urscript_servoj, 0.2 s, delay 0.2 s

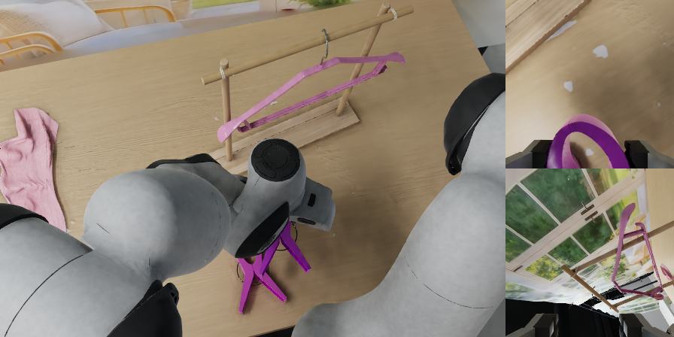R joints -40 32 -30 -120 85 53 13, 373 -552 277, 67 71 23, -19 47 -86, 44. L joints -47 19 -5 -137 5 161 24, 323 -188 100, 6 -8 -99, -56 -83 3, 52. Camera -4 -43 1070, 40 -11 -91, -27 -96 0
servoj([-0.6964, 0.5525, -0.5288, -2.0858, 1.4837, 0.9333, 0.2275]) # right
rq_move(110) # right
servoj([-0.8168, 0.3260, -0.0794, -2.3895, 0.0786, 2.8126, 0.4218]) # left
rq_move(85) # left

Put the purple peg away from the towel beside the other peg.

rq_move(109) # right
servoj([-0.9519, 0.3982, -0.0309, -2.2552, 0.1296, 2.7222, 0.1971]) # left
rq_move(216) # left
